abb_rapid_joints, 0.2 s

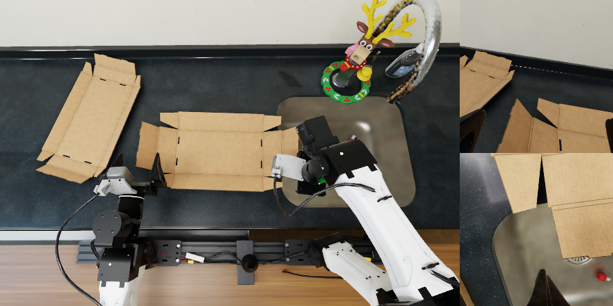R joints 17 74 57 -71 0 -65, 199 -189 118, 3 2 -100, 99 -14 2, 0. L joints -2 1 1 -4 0 -4, 243 241 168, 100 -4 -8, -3 -100 7, 96. Camera 90 1 780, 26 1 -96, 0 -100 -1
T_ROB_R: MoveAbsJ [17.1,73.6,56.6,-70.7,-0.5,-65.4], vmax, fine, tool0;
T_ROB_R: g_MoveTo 0.0;
T_ROB_L: MoveAbsJ [-2.0,0.6,0.7,-4.0,-0.3,-4.0], vmax, fine, tool0;
T_ROB_L: g_MoveTo 96.0;

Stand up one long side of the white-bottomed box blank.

T_ROB_R: MoveAbsJ [18.2,75.3,57.8,-70.4,0.1,-67.8], vmax, fine, tool0;
